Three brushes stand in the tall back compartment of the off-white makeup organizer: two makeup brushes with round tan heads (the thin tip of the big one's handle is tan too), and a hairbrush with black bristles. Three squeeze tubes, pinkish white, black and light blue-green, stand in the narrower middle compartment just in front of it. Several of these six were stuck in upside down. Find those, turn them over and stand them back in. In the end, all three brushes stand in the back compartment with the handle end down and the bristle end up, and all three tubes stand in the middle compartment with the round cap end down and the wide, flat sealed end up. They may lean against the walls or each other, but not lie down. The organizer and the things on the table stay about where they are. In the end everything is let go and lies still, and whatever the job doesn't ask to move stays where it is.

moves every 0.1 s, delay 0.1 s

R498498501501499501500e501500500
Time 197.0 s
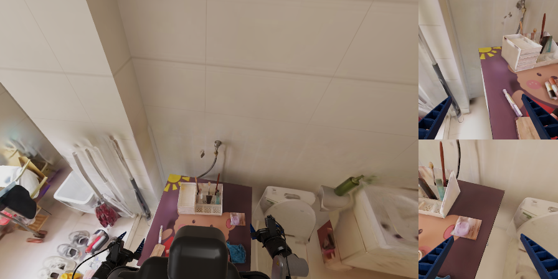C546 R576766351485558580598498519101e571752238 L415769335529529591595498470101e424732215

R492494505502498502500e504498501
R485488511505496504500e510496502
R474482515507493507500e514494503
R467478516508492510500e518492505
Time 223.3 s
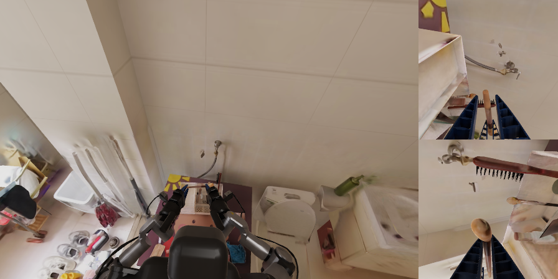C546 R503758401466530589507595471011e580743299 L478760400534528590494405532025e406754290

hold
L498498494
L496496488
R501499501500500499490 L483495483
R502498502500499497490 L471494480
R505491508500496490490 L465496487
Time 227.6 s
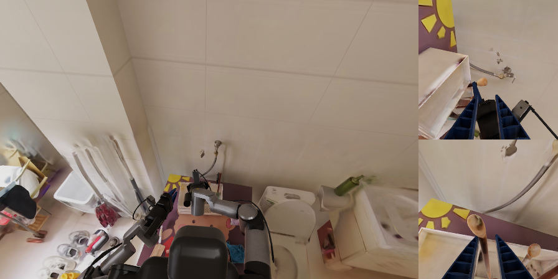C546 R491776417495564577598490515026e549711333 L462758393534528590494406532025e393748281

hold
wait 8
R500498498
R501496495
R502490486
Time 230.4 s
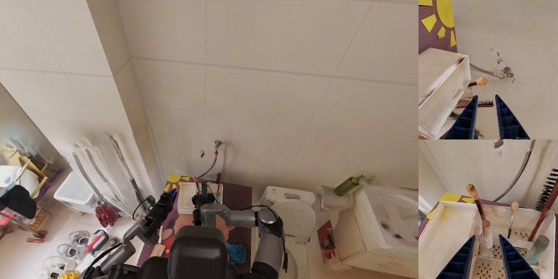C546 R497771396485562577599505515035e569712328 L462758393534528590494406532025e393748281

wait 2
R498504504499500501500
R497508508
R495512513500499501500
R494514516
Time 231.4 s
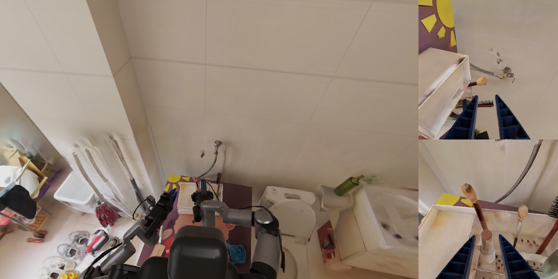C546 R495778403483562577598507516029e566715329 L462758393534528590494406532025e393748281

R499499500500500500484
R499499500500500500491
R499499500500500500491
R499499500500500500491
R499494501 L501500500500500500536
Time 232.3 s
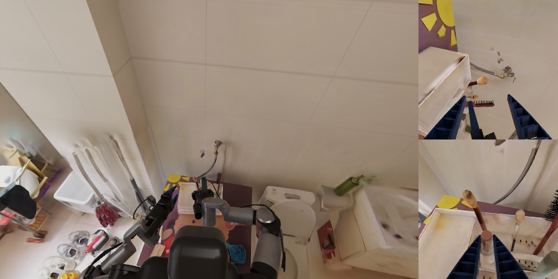C546 R496772403483563576598509515017e569711328 L463758393535529589494406533060e393748282

R521438501499508520490 L512500499
R526444500499510524490 L513500498499502499500
R526455498499510526490 L513499498
R522477498498511527490 L512499499499502499500
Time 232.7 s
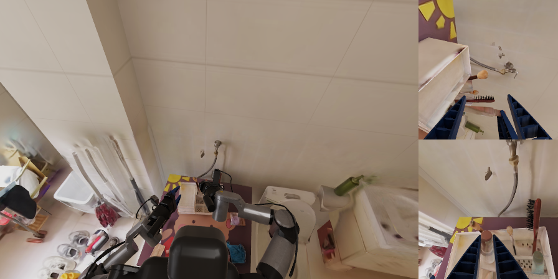C546 R506747403473555579591542502017e583705322 L468757392537530588494406534060e395749284

R518493500497511527490 L513500499
R513508499496510527490 L512500499499502499500
R511512499497511527490 L512500499
R507518497496511527490 L511500499499502500500
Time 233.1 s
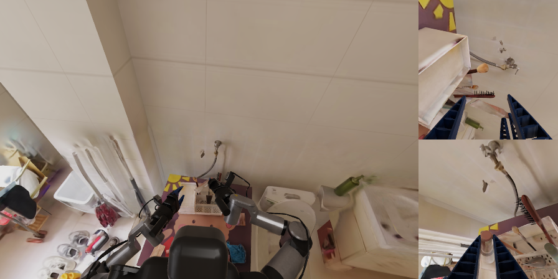C546 R512746404466544583565575487017e592713312 L473757391539530587493407536060e396749286

R503520495496511527490 L513500499
R499522494496511527490 L511500499499502499500
R497523494496511527490 L511501499
R496522494497510524490 L507501500499501500500
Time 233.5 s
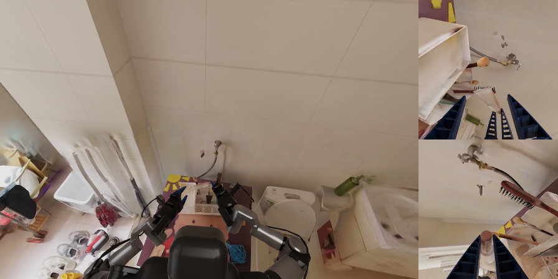C546 R511752402464533587533592479017e592728303 L477757391542531585493407537060e398750288

R495520495497509521490 L506501499
R496513497497505514490 L503500500
R498507498499502507490 L502500499
hold
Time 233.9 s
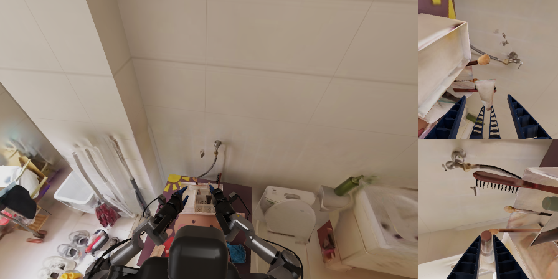C546 R510759400465526590507597475017e586742295 L478757391542532585494408538060e399750289

hold
hold
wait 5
L503503506497501500493
L505504511494501499493
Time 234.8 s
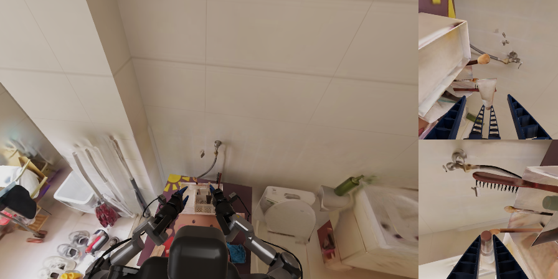C546 R510759400465526590506597475017e585743294 L479757391543533584494408539059e399750290

L506503519493501500495
L508505523493501500500
L508504521497501500500
L507504516
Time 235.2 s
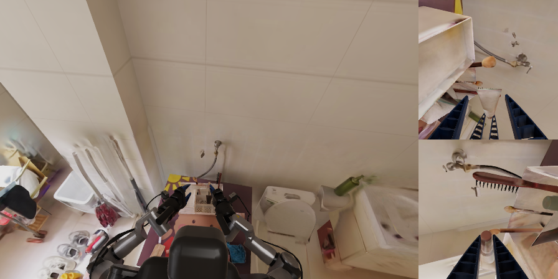C546 R510759400465526590506597475017e585743294 L482760398544541580494412548053e400747299

L505503508500500500470
L502500504500500500470
L500499502500500500482
L500500501500500500489
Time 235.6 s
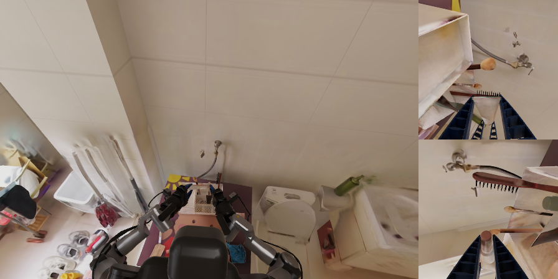C546 R510759401465526590506597475017e585743294 L484761400544541580494412548035e402747302

L500500501500500500489
L500500501500500500489
R500500500500500500518
R500500500500500500518
R500500500500500500513
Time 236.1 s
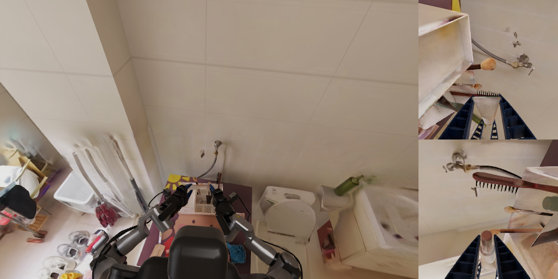C546 R510759401465526590506597475032e585743294 L484761400544541580494413548035e402747302

hold
hold
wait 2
R502498494
R505497488
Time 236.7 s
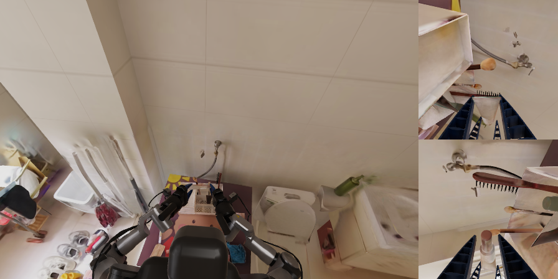C546 R510759400465525590506597475033e586742293 L484761401544541580494412548035e402747303

R519496483 L499499500500500501490
R531496480 L498498501501500502490
R537498486 L496492502502502510490
R536501493 L494487502503505517490
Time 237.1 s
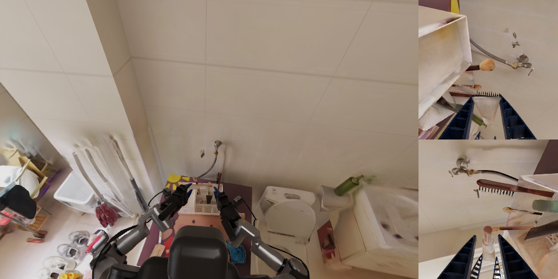C546 R517756393464525590505597475033e592740287 L483761401543542580498412548035e402745304

R524501498 L495479504505507522490
R511501499 L495478504505508526490
R503500499 L499475503506508528490
R502501500 L500475503506508528490
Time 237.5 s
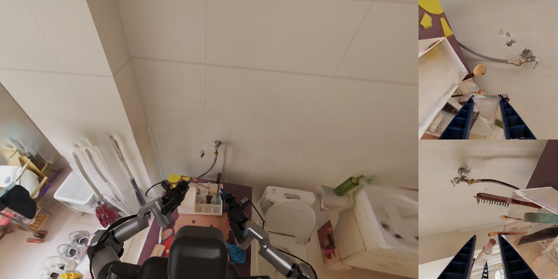C546 R525756392465525590506597475033e597736282 L480752402533550580537415538035e400733316

L505478501506509528490
L507478502506508528490
L511482499506508528490e522479526
L513483499506508528490e525482524
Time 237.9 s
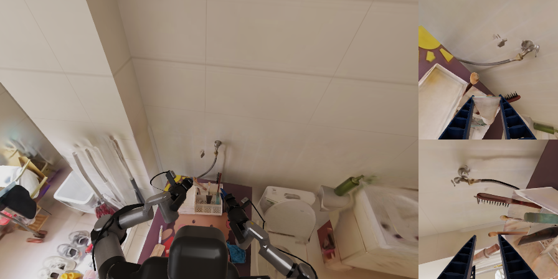C546 R525756392465525590506597475033e598736282 L482746403523554581568432526035e404723326

L516488497505508527490
L517489497505508527490
L520500496505509528490
L524509496506509528490
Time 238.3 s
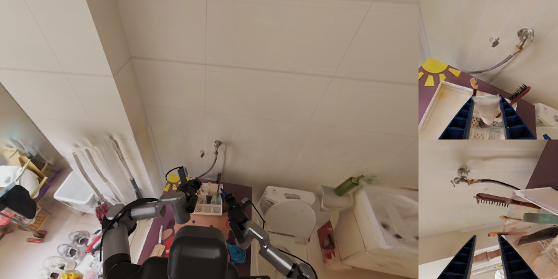C546 R525757392465525590506597475033e598736282 L489742401509553584594468510035e418716335

L523527495505507524490
L521538496504506520490
L512539497501503513490
L506534498501501506490
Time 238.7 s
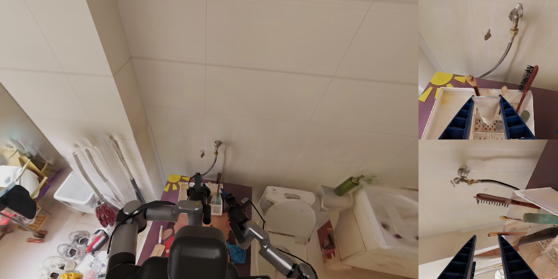C546 R525757392465525590506597475033e598736282 L497754399502549587600495500035e429717337

L501521499
L500513498
L500503500
L500502499
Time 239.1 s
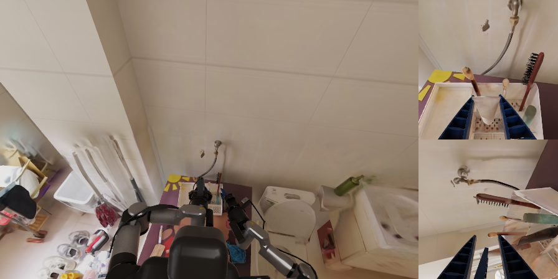C546 R525757392465525590506597475033e598736282 L497760399502548588600497500035e431720336

hold
hold
L500508500499501500490
L500515500
L498524502496501500490
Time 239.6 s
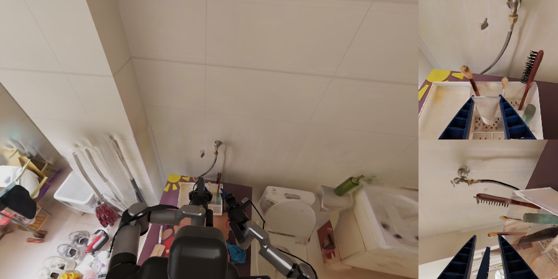C546 R525757392465525590506597475033e598736282 L498761399502548588600496499035e431720336

L499529503493501500490
L498527505492500500490
L499523505492500500490
L499517505494499500490
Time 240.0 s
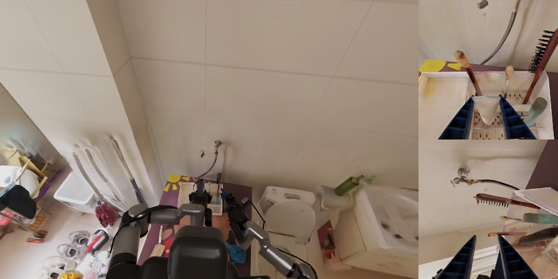C546 R525757392465525590506597475033e598736282 L497772401503556583600497498035e431722335

L500513504495499500490
L501508502
L500504501e500505498
L500502500500500500517
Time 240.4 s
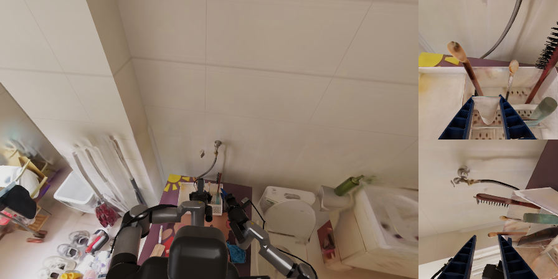C546 R525757392465525590506597475033e598736282 L497777402503561579600497499035e432723335

L500502499499500500517
L500500500500500500512
hold
hold
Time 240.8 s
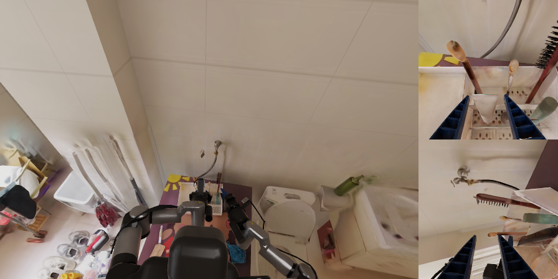C546 R525757392465525590506597475033e598735282 L497777403503561579600497499050e432724335

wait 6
R500502500500498496500 L500498497
R500503500501496492500 L500496495
R499506501504492485500 L499491489499500499500
R498510501505489479500 L498486484499499498500
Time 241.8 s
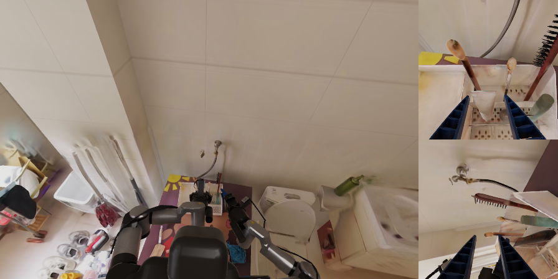C546 R525758392463528588519596477033e600731285 L497775400503562579600497499050e430724335

R499512502505488475500 L498484485496498491507
R498510502506487475500 L497485488492497485507
R498510502506486475500 L493486496489494480500
R499512502505486474500 L494488500487493476500
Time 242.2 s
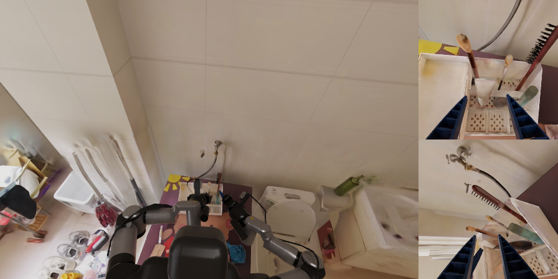C546 R525763392459536584551585487033e603722291 L497770394510568573598482503057e425723334

R499511503506487474500 L492489502487493475500
R499510503506487474500 L492489501487493474500e473510485
R499511502506487475500 L492489501487493474500e476512483
R499510503506486475500 L492489502486493474500
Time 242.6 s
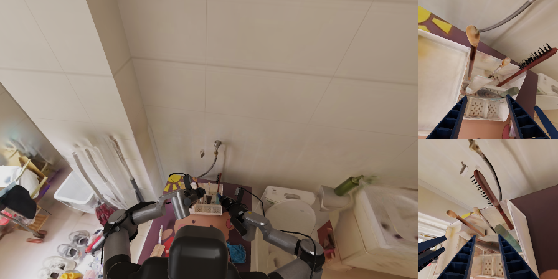C546 R525770393460548578582556507033e602712300 L495765394533575558582447522057e412725329

R499511502505487475500 L491489502487492475500
R500509503506487474500 L491490503487492475500
R498509502506488477500 L492491502486493475500
R497508502505489480500 L490490503486493475500
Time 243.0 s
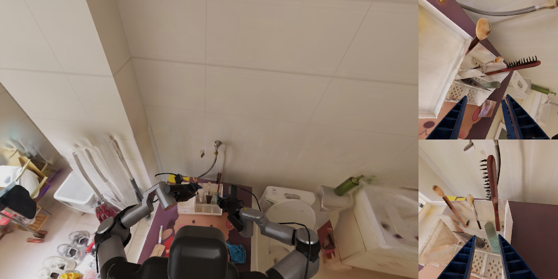C546 R526774393465557574593526524033e600706307 L494761394552571547559430540057e405729324

R497506501503493487500 L491489502487493475500
R497502502502496493500 L491490502486492475500
R498501500500498497500 L492491502487493476500
L493491502488493477500
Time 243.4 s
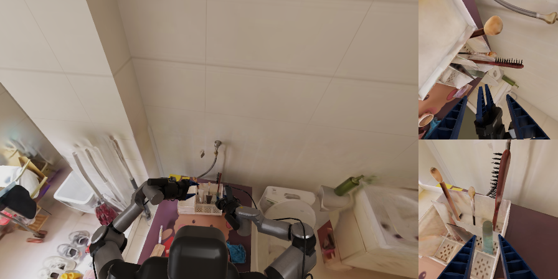C546 R525776393468560573594510533033e597704310 L491757394572558539528425560057e401733317

L494494502491495483500
L495496502494497489500e505511493
L498497501497498495500e505507496
hold
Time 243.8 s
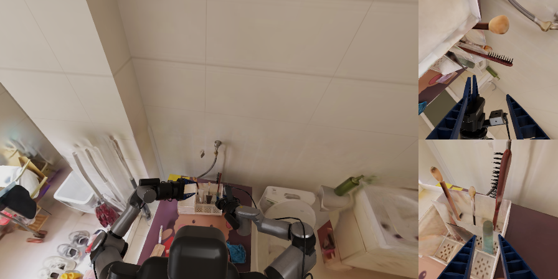C546 R525776393468560573594510533033e597703311 L490754395580547537509429570057e402738313

hold
hold
hold
R498504504
R496508509500502500500
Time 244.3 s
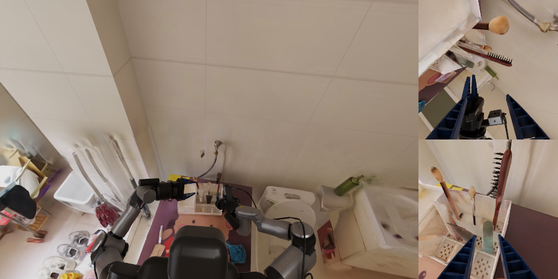C546 R525777394468561573594510533033e596704311 L489754395581546537508430571057e402739313

R495512513
R493514515500502500500
R494512514
R495510510
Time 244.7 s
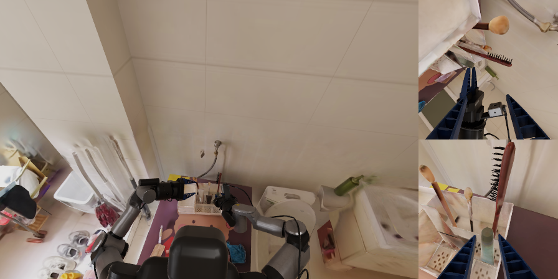C546 R523781399470561574595509531033e593707314 L489754395581546537508430570057e402739313

R499505505500501501475
R500502501499500500475
R500500500499500500486
R500500500500500500489
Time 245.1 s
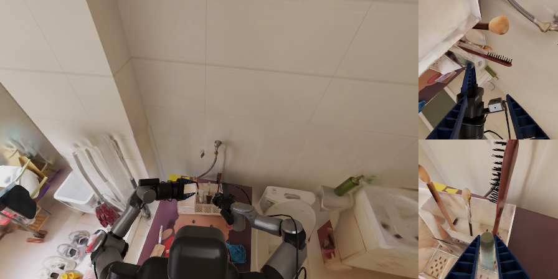C546 R522783401470561574595510531020e591709316 L489754395581546537508430570057e402739313

R500500500500500501489
R500500500500500501489
hold
hold
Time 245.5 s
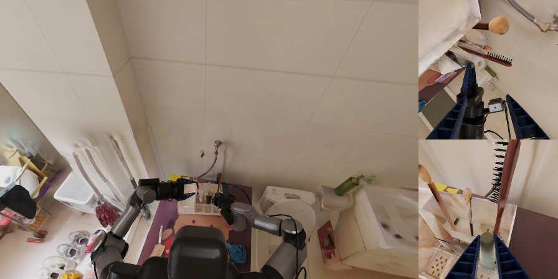C546 R522783401470561573595510531020e591709316 L489754395581546537508430570057e402739313

hold
R501495502
R501490502
R502472503500501502490
R504458503500502504490
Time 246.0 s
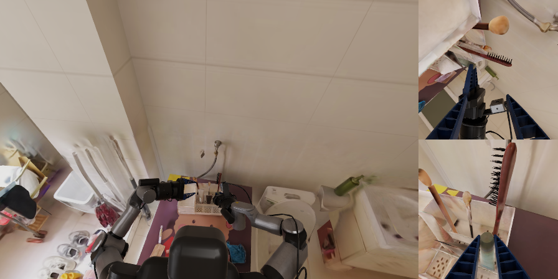C546 R522780401470561573595511530020e592706315 L489754395581546537508430570057e402739313

R512444503501506511490
R518437500501510518490
R521444497500512523490
R519454495499513525490
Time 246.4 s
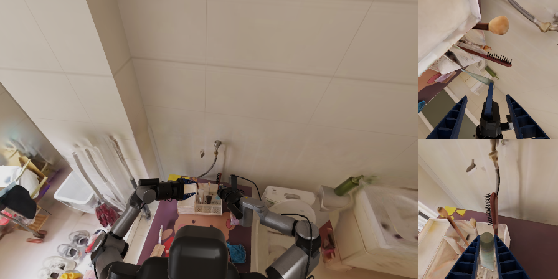C546 R528755401465552578592535518020e600697308 L489754395581546537508430570057e402739313

R514476496498513525490
R506490498498513525490
R500505496497513526490
R496508497498513526490
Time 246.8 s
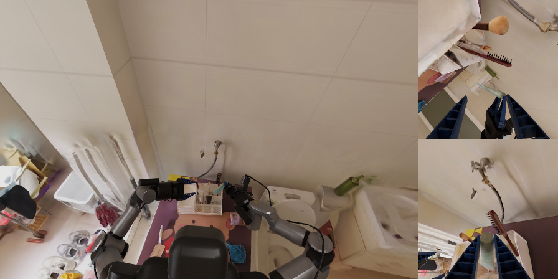C546 R532747401464539585574567501020e605703299 L489754395581546537508430570057e402739313

R494514495497513526490
R492514494497513526490
R488516493497514527490
R486516493497514527490
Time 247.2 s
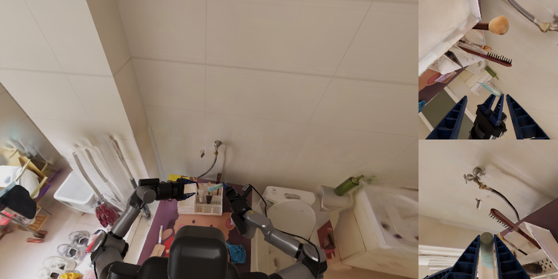C546 R528752400469527591542590488020e601722293 L489754395581546537508430570057e402739313

R483516492497513526490
R483516493497513525490
R486514494498510519490
R490511496498507514490
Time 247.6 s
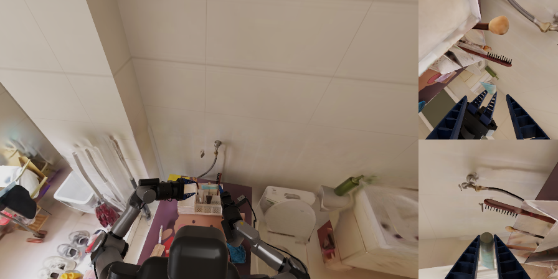C546 R522756397476519595511598483020e591740288 L489754395581546537508430570057e402739313

R496506499499504507490
R499502500
hold
hold
